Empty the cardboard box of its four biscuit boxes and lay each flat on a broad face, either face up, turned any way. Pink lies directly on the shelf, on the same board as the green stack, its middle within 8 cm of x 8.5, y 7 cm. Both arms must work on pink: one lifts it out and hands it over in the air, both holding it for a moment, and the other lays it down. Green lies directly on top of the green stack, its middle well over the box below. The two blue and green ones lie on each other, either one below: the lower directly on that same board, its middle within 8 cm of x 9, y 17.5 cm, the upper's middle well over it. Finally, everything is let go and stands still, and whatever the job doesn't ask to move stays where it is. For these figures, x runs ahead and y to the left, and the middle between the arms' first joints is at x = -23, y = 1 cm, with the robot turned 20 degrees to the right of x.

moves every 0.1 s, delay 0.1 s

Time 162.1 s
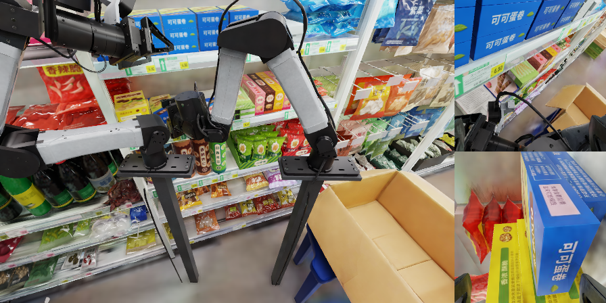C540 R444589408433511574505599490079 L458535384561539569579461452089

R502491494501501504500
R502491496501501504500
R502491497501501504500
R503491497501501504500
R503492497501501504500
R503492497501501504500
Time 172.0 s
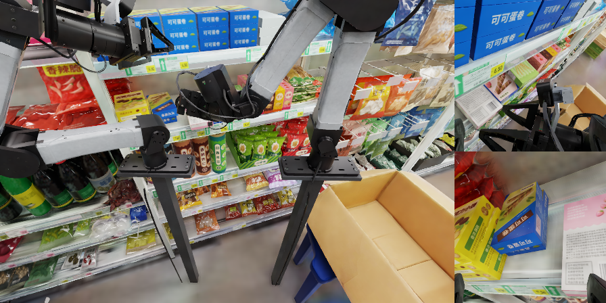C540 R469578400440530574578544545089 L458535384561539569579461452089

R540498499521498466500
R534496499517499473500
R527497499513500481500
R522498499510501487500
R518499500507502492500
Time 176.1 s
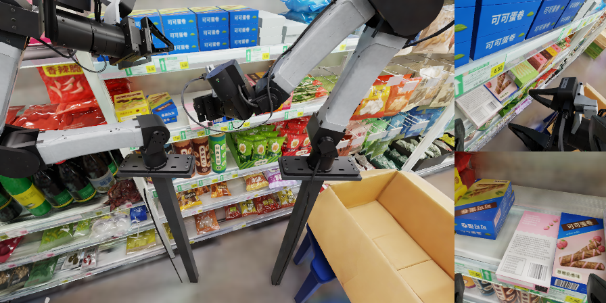C540 R482576400450533580585500553089 L458535384561539569579461452089

R500497500
R500498500
R500497500
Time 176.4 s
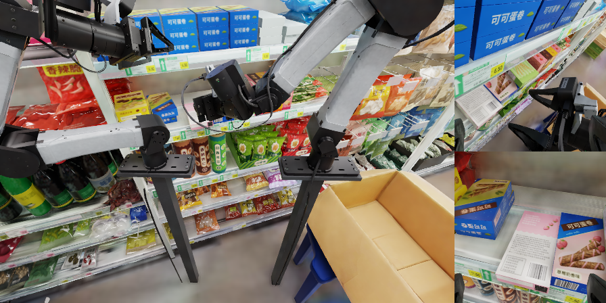C540 R482576400450533580584500553089 L458535384561539569579461452089

done
